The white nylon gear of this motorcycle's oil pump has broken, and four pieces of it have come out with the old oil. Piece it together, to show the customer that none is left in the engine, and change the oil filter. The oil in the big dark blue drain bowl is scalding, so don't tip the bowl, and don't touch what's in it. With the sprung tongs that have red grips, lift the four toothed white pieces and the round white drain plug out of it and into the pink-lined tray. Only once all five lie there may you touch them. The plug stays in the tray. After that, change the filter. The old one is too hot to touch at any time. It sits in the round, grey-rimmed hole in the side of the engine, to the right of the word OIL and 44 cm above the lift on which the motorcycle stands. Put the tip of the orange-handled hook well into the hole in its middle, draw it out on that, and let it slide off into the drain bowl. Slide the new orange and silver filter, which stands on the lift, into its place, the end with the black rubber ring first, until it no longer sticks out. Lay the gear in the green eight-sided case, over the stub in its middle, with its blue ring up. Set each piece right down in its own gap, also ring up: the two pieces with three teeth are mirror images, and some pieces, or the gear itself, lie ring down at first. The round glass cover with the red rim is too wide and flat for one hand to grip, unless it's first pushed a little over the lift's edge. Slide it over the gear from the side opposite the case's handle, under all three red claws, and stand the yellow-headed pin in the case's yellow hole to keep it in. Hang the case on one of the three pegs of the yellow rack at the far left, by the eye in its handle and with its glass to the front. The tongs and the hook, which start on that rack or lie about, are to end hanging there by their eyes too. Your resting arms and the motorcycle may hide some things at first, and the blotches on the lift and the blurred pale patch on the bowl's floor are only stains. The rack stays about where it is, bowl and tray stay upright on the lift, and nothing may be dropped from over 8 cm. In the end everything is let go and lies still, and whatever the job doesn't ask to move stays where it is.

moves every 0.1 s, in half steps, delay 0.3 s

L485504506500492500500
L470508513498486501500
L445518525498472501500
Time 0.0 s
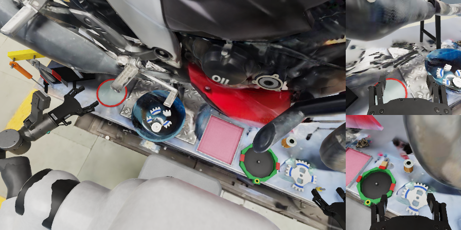C573 R621679243495558581600502505072e558653148 L428677324569524568570502428072e409651204

L424524533498462499500e514504492
L409530537496454499500e519510494
L399534540496450499500
L396532543496448499500
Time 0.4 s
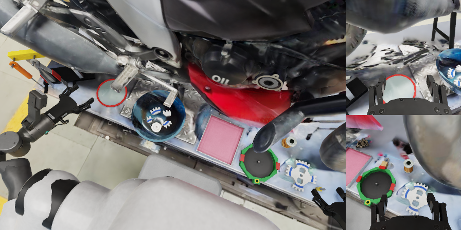C573 R621679243495558581600502505072e558653148 L417680329555525580582502443072e411652204

L396532543496448499500
L400530542498448499500
L400530544498450499500
L415526537498458499500e512526534
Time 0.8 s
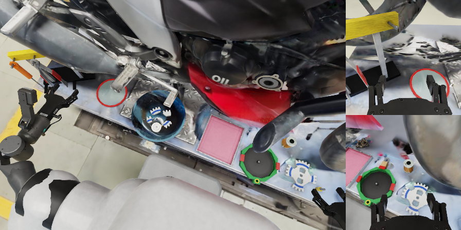C573 R621679243495558581600502505072e558653148 L396687338523529593597501476072e416656205

L430520533499464498500e505520532
L456516521499476498500
L477510515499486498500
L490504507
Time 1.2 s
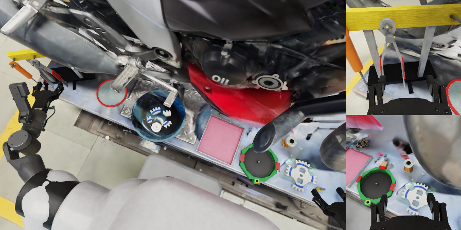C573 R621679243495558581600502505072e558653148 L379692344495530595600500505072e420661210

L497502503
hold
hold
hold
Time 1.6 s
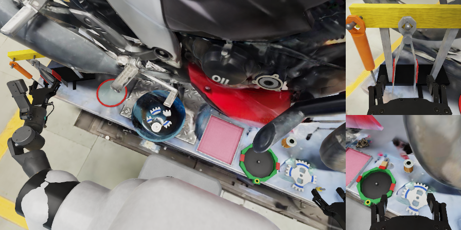C573 R621679243495558581600502505072e558653148 L374693347487531594599499514072e420663214

hold
L500506515499502502500
L497512526499502504500
L496516537499502504500
L495518539499500504500
L497512534501500502495
L500510527500500500495
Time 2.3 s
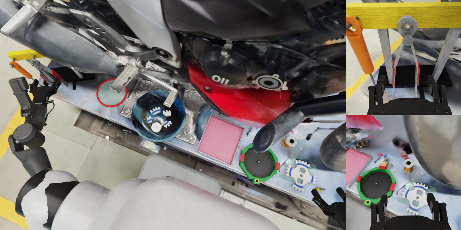C573 R621679243495558581600502505072e558653148 L373696351487531594599502513072e419664217

L498508521
L498506521
L498504513500500500480
L499502504500500500480
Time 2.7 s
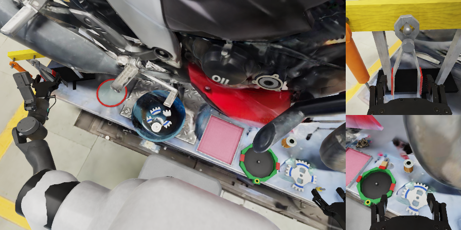C573 R621679243495558581600502505072e558653148 L372698357486531594599503513068e417665222

L500502500500500500487
hold
hold
hold
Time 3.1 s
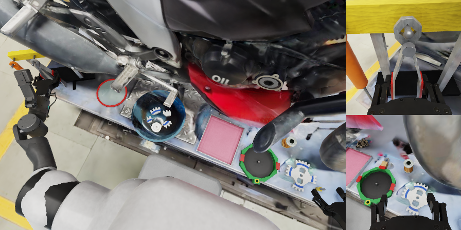C573 R621679243495558581600502505072e558653148 L372698358486531594599503513051e416665224

L501496498
L503492495
L502490487
L501492481
L502494477
L503494476
L502494479
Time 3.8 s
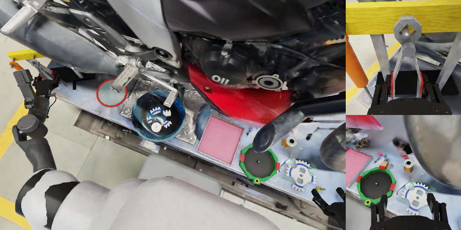C573 R621679243495558581600502505072e558653148 L373697356486531594599503513051e417665222

L502494479
L500494487
L501496496
hold
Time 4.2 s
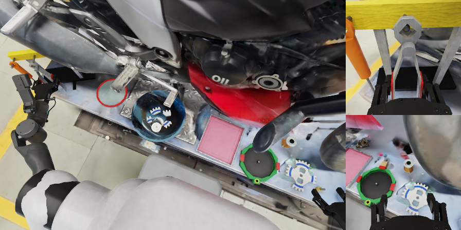C573 R621679243495558581600502505072e558653148 L373696352486531594599503513051e418664219

hold
hold
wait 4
L505496480498502501500
L510492462498504501500
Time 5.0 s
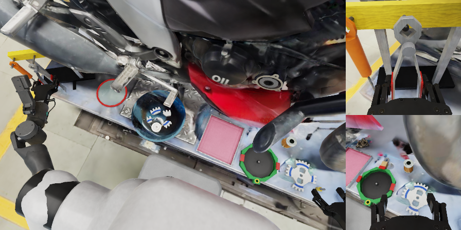C573 R621679243495558581600502505072e558653148 L373696352486531594599503513051e418664217

L537482448490522503500
L562474442482538503500
L572466439479544506500
L576466440477548507500
L583468440477550507500
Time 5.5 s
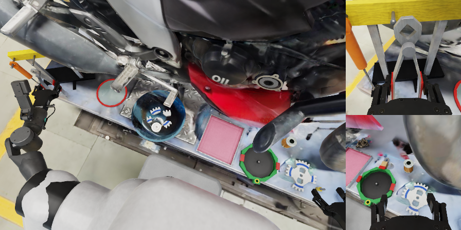C573 R621679243495558581600502505072e558653148 L381693343500537593600503498051e415658209

L585470442479550506500
L591476442480550502500
L596482445481552499500
L603490447484552496500
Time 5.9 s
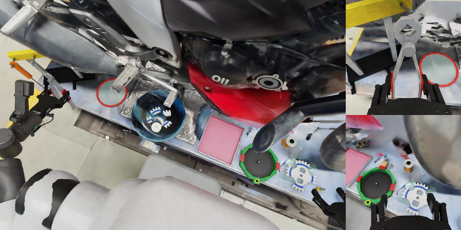C573 R621679243495558581600502505072e558653148 L399686331530551581593503463051e406645202

L608496450486552496500
L615502452490552493500
L616504456493552490500
L615500460498552486500
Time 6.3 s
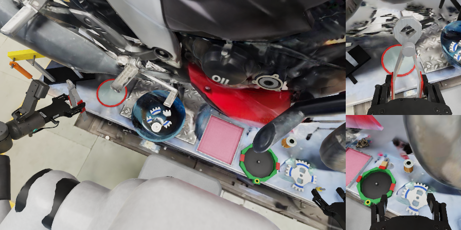C573 R621679243495558581600502505072e558653148 L420684320557558558573495432051e397637203

L615492466504552484500e459484554
L609486472512550484500e459484560
L602488470516548483500
L587486477514542483500
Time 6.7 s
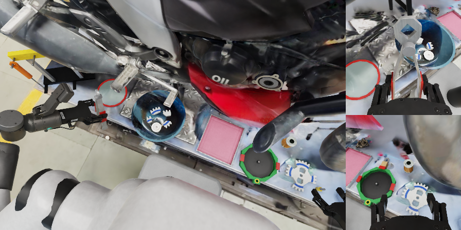C573 R621679243495558581600502505072e558653148 L444682312579552532543489410051e390634211

L577484484514536485500e472492569
L552488491512526490500e471478558
L530500489505516496500
L512502497501506498500
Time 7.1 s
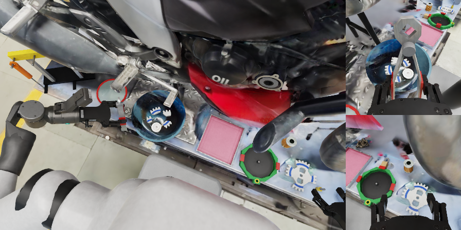C573 R621679243495558581600502505072e558653148 L462679307591539511513498401051e385633222

L504500501e495492510
Le494492508
L499504498
L498504499
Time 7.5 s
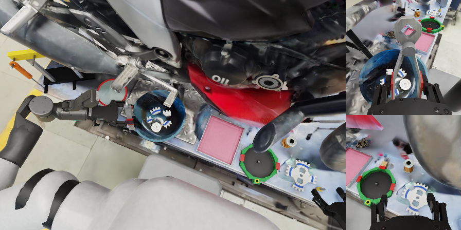C573 R621679243495558581600502505072e558653148 L466678306593537506506500400051e382632228

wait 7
L517502495503500503500
L535506490508498506500
L561506480512496507500
L576510476515492508500e505500480
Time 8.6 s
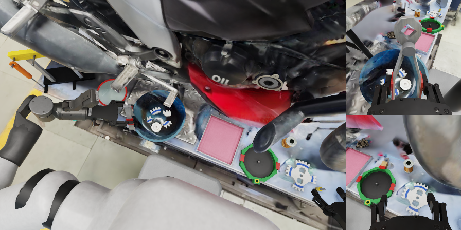C573 R621679243495558581600502505072e558653148 L467679306592538506507501400051e382631228

L584520480510496507500
L581530485502500508500
L564544506492504509500
L551552518483506507500
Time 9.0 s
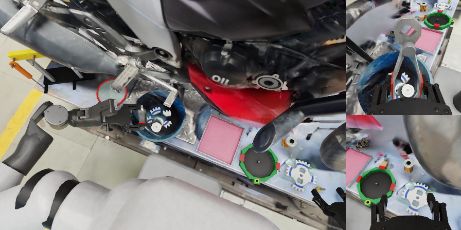C573 R621679243495558581600502505072e558653148 L480683303589544514511510401051e383632228

L531550526485504506500
L523540522490504503500
L512520513
L506506507
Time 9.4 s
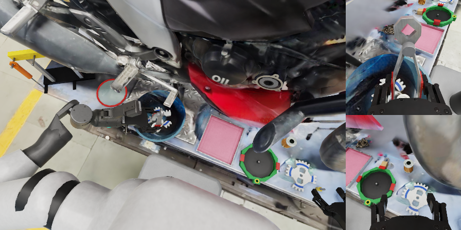C573 R621679243495558581600502505072e558653148 L490693305586550508508502400051e383636238

hold
hold
hold
hold
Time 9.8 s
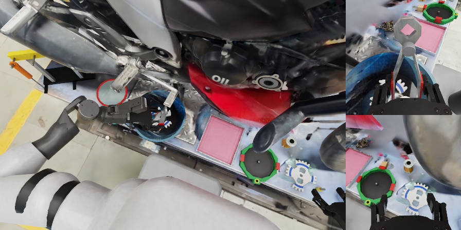C573 R621679243495558581600502505072e558653148 L491696306586550506507500400051e384639243

L499504502
L498508501
L498510501
L500512500
L500512500
L500510500
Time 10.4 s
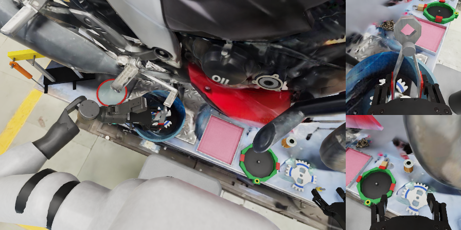C573 R621679243495558581600502505072e558653148 L491697306586550506507500400051e385639243

L501510502
L501512502
L502512499
L502506499
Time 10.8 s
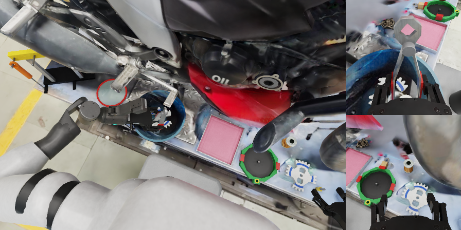C573 R621679243495558581600502505072e558653148 L491699306586550506507500400051e385640243

hold
hold
hold
hold
